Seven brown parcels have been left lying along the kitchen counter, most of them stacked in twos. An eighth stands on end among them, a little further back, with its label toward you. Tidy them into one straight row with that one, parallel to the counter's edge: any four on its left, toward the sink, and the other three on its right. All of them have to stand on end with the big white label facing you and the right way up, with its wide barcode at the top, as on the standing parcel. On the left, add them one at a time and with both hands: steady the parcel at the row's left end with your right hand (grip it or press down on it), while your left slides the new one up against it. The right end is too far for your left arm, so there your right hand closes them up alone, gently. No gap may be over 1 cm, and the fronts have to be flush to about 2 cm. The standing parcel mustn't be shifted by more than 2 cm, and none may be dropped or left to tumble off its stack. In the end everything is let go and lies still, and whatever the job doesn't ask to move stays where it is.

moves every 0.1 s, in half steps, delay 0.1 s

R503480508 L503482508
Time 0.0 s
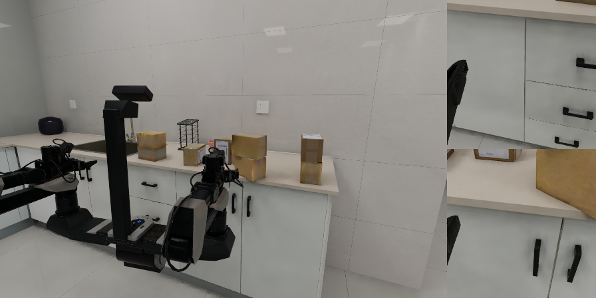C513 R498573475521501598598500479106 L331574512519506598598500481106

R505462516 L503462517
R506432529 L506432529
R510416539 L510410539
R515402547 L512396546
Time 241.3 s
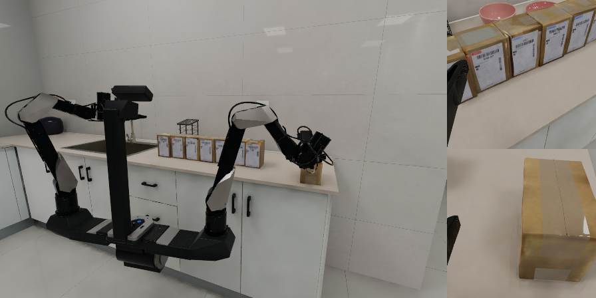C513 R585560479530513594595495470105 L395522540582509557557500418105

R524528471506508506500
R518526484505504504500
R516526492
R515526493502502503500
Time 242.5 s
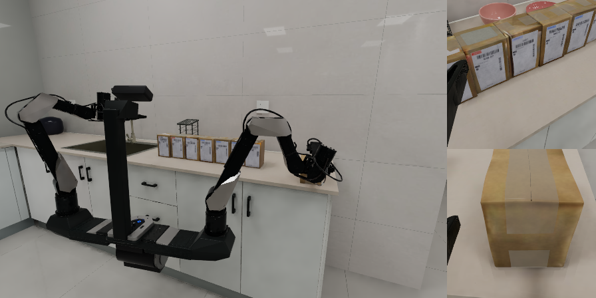C513 R592568476532509594595500468105 L395522540582509557557500418105

R502506496
R502506496
R501504497
R501502497
hold
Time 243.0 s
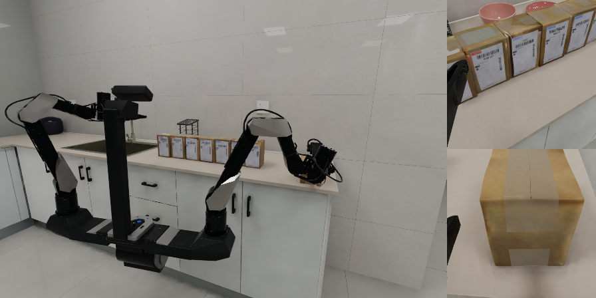C513 R592568476532509594595501468105 L395522540582509557557500418105

hold
R507516519
R514530538500498500500
R515542554
R514542550
R512534542
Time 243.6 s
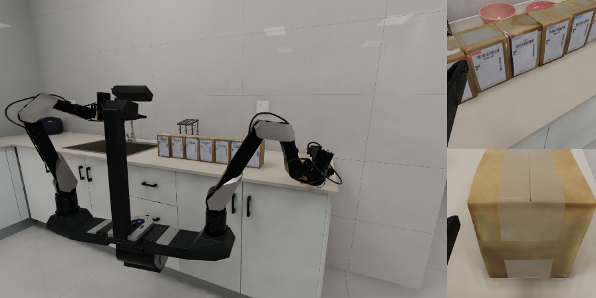C513 R595574484531508595595500469105 L395522540582509557557500418105

R508526532
R507520526
R506516522
R505514520
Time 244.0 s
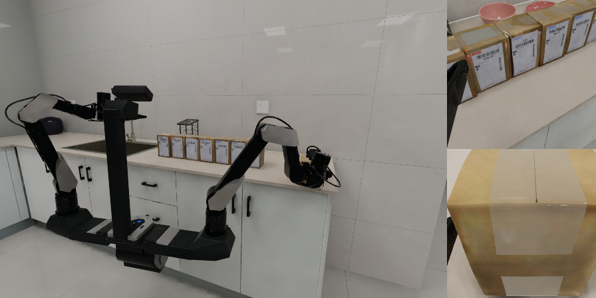C513 R596578489531509595595501469105 L395522540582509557557500418105

R505512516
R505510516
R507508515
R505508516
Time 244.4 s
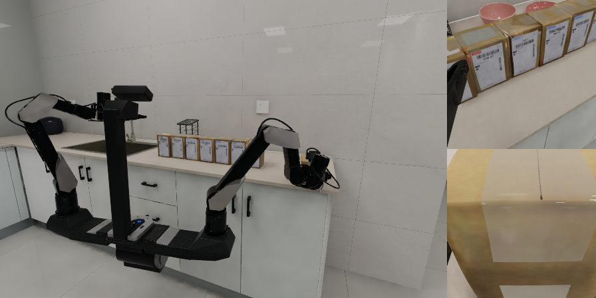C513 R597580491531509595595501469105 L395522540582509557557500418105

R506506513
R503504508499500498460
R502500503499500498460
R503498501499500498471
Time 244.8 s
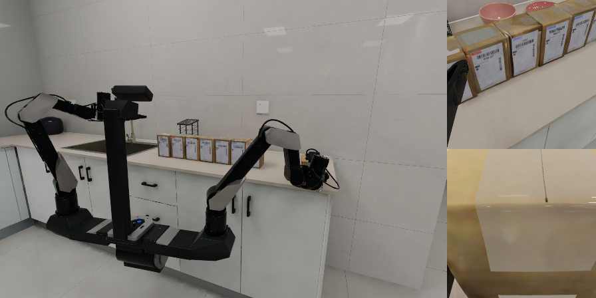C513 R597581493531509595595501469083 L395522540582509557557500418105

R502498503501500497480
R501496502502500499480
R501498502500500500480
hold
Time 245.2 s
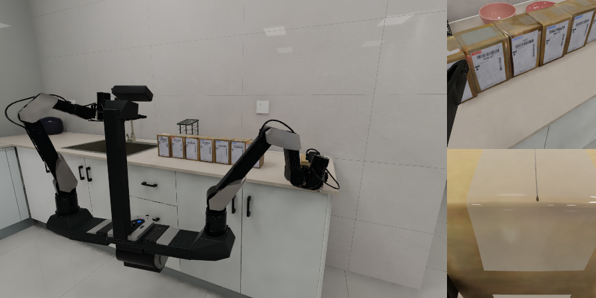C513 R598581493531509595595501469083 L395522540582509557557500418105

hold
hold
hold
R498474501 L522502498503508498500
R497448502 L545502496509516495500
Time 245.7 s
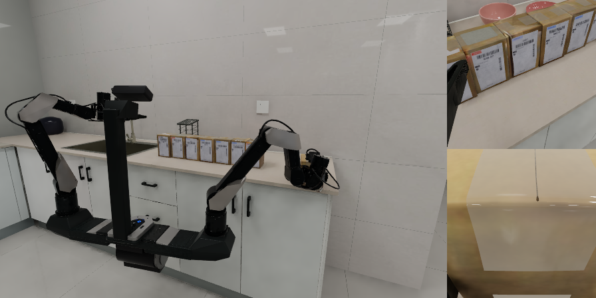C513 R598581493531509595595502469083 L395522539583507556556501417105

R486428511504494507490 L565510495510522494500
R474420519507490512490 L573516492510522494500
R472434520506490510490 L562514494510518496500
R464440522506488513490 L564514493510520496500
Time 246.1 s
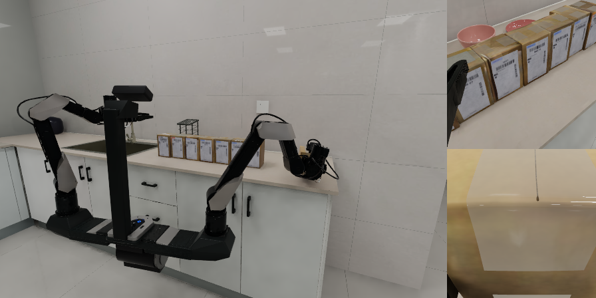C513 R594569495527509596596511473083 L408523538590499544544505410105

R455444526505484520490 L570510492512522493500
R456448525505484516490 L565510495509520495500
R455446523505484516490 L567512494510520496500
R451448523505484520490 L571504494515522493500
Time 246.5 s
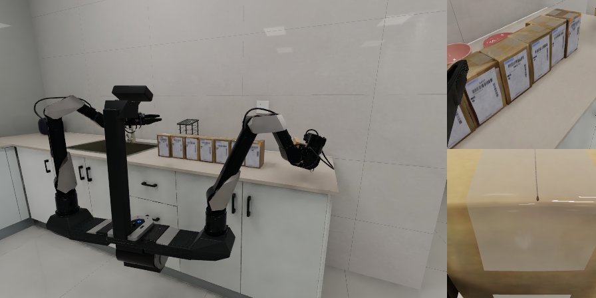C513 R586561500516509598595526482083 L420524537595492531531511406105

R454454521505486516490 L565506495512520493500
R452454518505486516490 L566512497510520494500
R447454517504484521490 L571508494512522493500
R453456515502486518490 L564506493510520494500
